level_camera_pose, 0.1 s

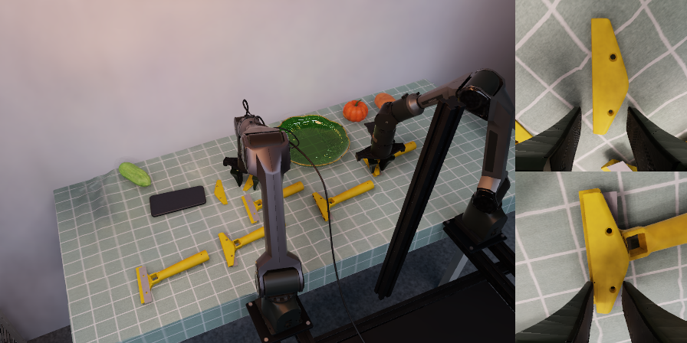R 359 988 996, 6 99 10, 98 -8 21, 24. L -31 1003 941, -1 100 0, 95 1 -32, 39. Camera 1016, 0 71 70, 100 0 0
R590747499506599510598492521024 L492751485499600500595501468039

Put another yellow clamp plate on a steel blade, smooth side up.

R589748499506599510598492521020 L493752485500600500595500469039
